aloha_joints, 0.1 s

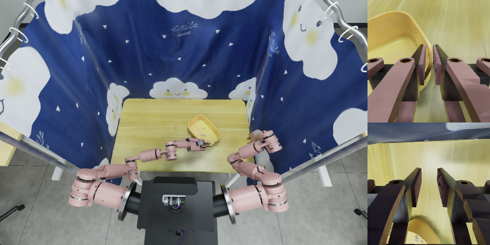R joints -57 104 154 -140 -25 134 26, 389 -450 110, 29 -3 -96, -96 1 -29, 22. L joints -119 -116 150 -76 -6 51 -2, 373 -184 64, 24 -75 -61, -97 -20 -14, 9. Camera -130 -48 1298, 48 3 -88, 3 -100 -2
[-2.080, -2.017, 2.611, -1.330, -0.108, 0.892, -0.029, 0.12, -0.995, 1.812, 2.683, -2.436, -0.435, 2.335, 0.455, 0.26]

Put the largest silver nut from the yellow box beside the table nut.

[-2.078, -2.018, 2.611, -1.331, -0.106, 0.892, -0.027, 0.00, -0.993, 1.812, 2.683, -2.432, -0.435, 2.333, 0.446, 0.25]
